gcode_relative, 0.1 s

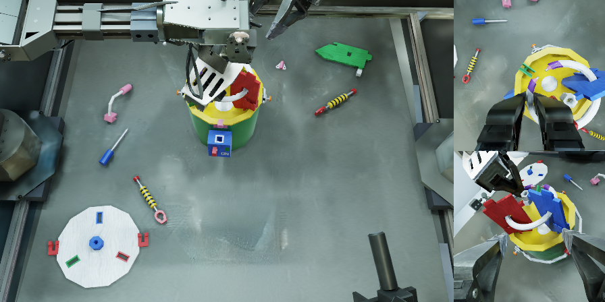R 175 -34 229, -71 57 -41, 70 62 -34, 63. L 54 49 188, 14 24 -96, 88 -48 1, 9. Camera -374 3 836, 44 2 -90, 3 -100 -1

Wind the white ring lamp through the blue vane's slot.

T1 G91 G1 X0.0 Y0.0 Z0.0 A0.0 B0.0 C0.0 S62.9
T2 G91 G1 X-0.5 Y-2.0 Z0.1 A0.3 B0.0 C2.7 S0.0
